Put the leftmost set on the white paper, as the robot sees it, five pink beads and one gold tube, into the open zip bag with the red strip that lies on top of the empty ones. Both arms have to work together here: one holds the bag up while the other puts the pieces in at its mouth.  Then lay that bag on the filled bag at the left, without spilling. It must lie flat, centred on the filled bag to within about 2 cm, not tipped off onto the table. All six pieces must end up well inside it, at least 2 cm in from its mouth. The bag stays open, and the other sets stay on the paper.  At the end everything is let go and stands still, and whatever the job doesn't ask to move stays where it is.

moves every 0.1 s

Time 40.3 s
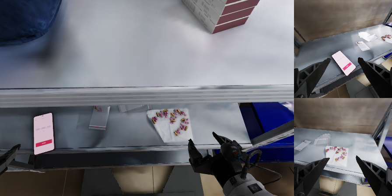C563 R545632287481558579597502523082e567560163 L398630281527558577594502466083e443584182

L504503503e500501502
L514509510499503498500e500504507
L530518521497507496500e500509516
L545525532496510494500e500512525
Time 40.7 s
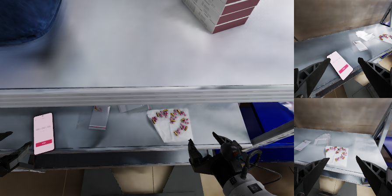C563 R545632287481558579597502523082e567560163 L404635285531559574593499462083e443586185

L558527541496513494500e501514532
L570527546495516495500e501515538
L580524549495519496500e501514543
L585520548495522498500e501512547
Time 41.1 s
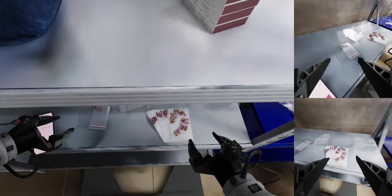C563 R545632287481558579597502523082e567560163 L435648303553563557579488440083e443591201

L586516545495524502500e502509550
L582511541496525506500e502506551
L575507535496525509500e502502551
L564504529497524512500e502499549
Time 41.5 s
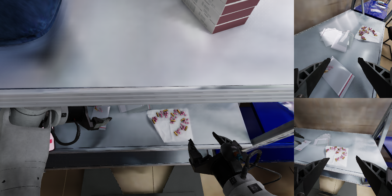C563 R545632287481558579597502523082e567560163 L463654316562571535559488420083e444594219

L551502525499522514500e502496546
L539501521500519515500e502494541
L528501518500517515500e502493536
L519500516501514513500e502493530
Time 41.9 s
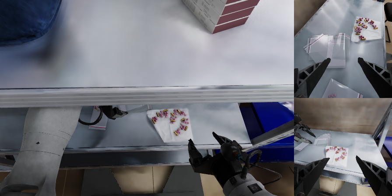C563 R545632287481558579597502523082e567560163 L480656325551585515534497406083e445592235

L511499513502509510500e501494522
L506499508501505506500e501496512
L502499503500502503500e501498506
hold
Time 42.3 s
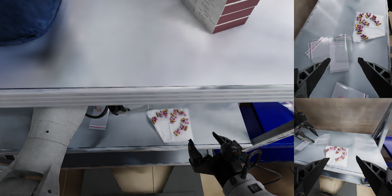C563 R545632287481558579597502523082e567560163 L482656327545588513528500404083e445590241

hold
hold
hold
R500500500500500500460 L503503500502500500500
R500500500500500500460 L504507500503500500500
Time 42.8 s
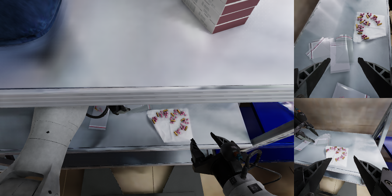C563 R545632287481558579597502523059e567560163 L483656328545588515528502404083e445590240

R500500500500500500460 L504510497503500501500
R500500500500500500470 L502507497
R500500500500500500482 L503506497501500500500e494501495
R500500500500500500493 L503506499502499500500e493501496
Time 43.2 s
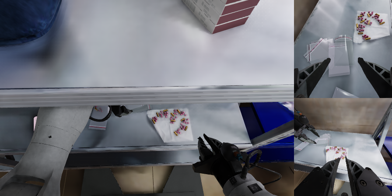C563 R545632287481558579597502523020e567560163 L484659328544588518529505404083e445591238

L500508497502499501500
L500507497
L501506498501500501500
L501505499502500501500
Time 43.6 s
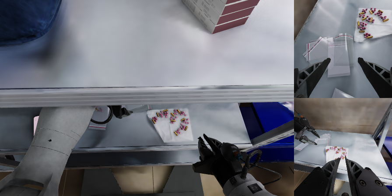C563 R545632287481558579597502523019e567560163 L484661328543588520530508405083e445591237

L502505497
L502505498
L502505500
L502505500
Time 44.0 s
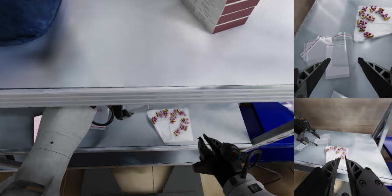C563 R545632287481558579597502523019e567560163 L485663327543588521530508405083e445592236

L502504501
L502504501
L502504501
L502504501
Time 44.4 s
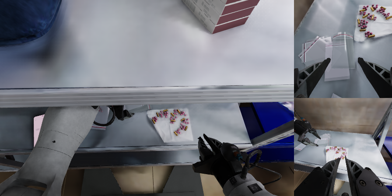C563 R545632287481558579597502523019e567560163 L486664327543588521530508405083e446592237

L502504501
L502503501
hold
hold
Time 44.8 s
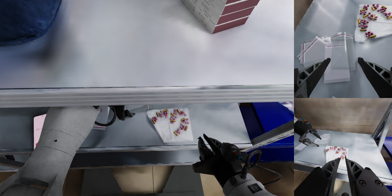C563 R545632287481558579597502523019e567560163 L486665328543588521530508405083e446591237

hold
hold
L500501500500500500471
L500500500500500500471
L500500500500500500483
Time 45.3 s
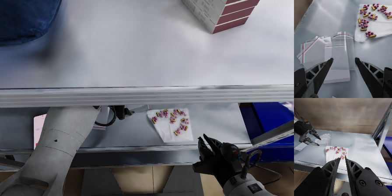C563 R545632287481558579597502523019e567560163 L486665328543588521529508405066e446591237

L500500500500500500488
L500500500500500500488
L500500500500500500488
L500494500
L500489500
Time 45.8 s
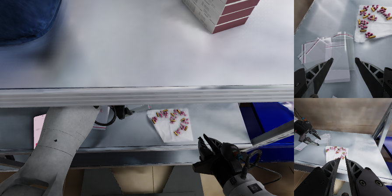C563 R545632287481558579597502523019e567560163 L487663328543588521529508405066e446592236

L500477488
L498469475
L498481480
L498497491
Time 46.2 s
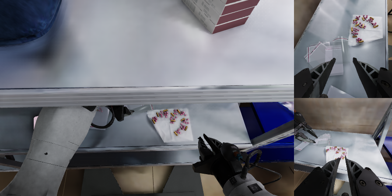C563 R545632287481558579597502523019e567560163 L487654323543588521529509405054e444593231

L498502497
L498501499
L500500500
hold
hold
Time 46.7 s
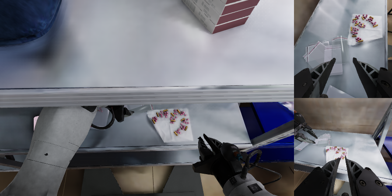C563 R545632287481558579597502523019e567560163 L487655322543588521529508405054e444593231

hold
hold
L500504503499500499528
L500508505498499499528
L500506504498499499517
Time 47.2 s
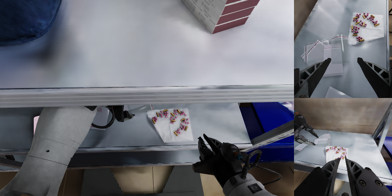C563 R545632287481558579597502523019e567560163 L487657323543588519530507405081e444592232

L500504505
L500506505498499499500
L500507505e496497511
L501505506498499499500e495497510
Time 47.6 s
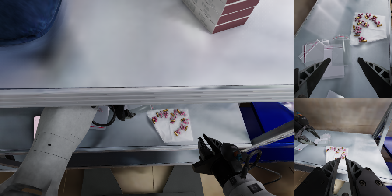C563 R545632287481558579597502523019e567560163 L487659324544588518531504405082e444592235

L498504503
L499503503
L500505502499500499500
L501505503
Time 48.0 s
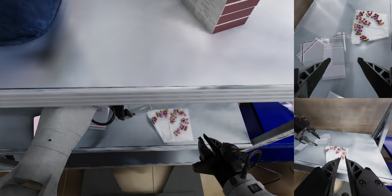C563 R545632287481558579597502523019e567560163 L487661325544588516531502405082e444591237

L501504503
L501503503499499500500
L501503502
L502502502
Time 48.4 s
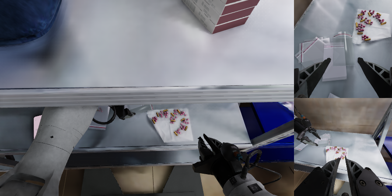C563 R545632287481558579597502523019e567560163 L487662326544588516532501405082e444591239

L502504501
L503504501e497499503
L503504501e497499503
L500504501
